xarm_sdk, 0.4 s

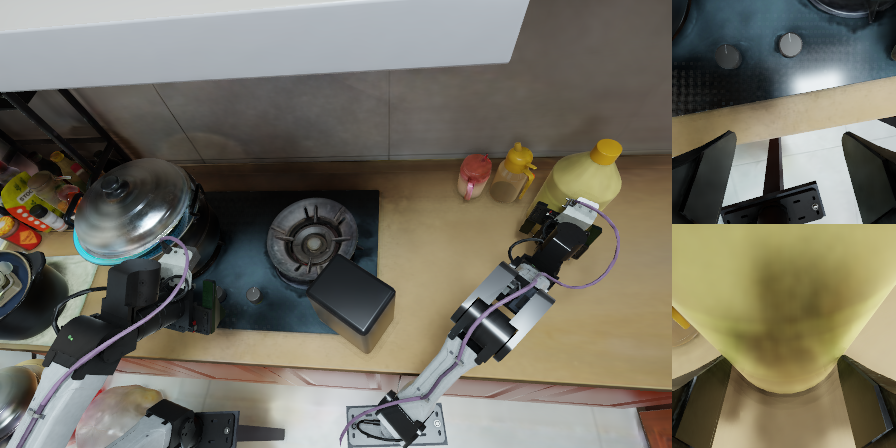R 424 -677 80, 79 -57 -23, -60 -80 -4, 87. L 220 148 224, 58 -20 -79, -28 -96 4, 87. Camera -22 -211 915, 51 9 -85, -3 -99 -12
right.set_servo_cartesian([424.4, -677.0, 80.1, -171.0, -76.7, -45.4])
right.set_gripper_position(850)
left.set_servo_cartesian([219.9, 147.6, 223.7, 177.2, -37.9, -14.5])
left.set_gripper_position(850)

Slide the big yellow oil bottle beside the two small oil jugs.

right.set_servo_cartesian([456.2, -704.4, 76.2, -172.6, -76.4, -33.2])
left.set_servo_cartesian([214.6, 87.7, 198.2, 175.1, -49.7, -15.9])
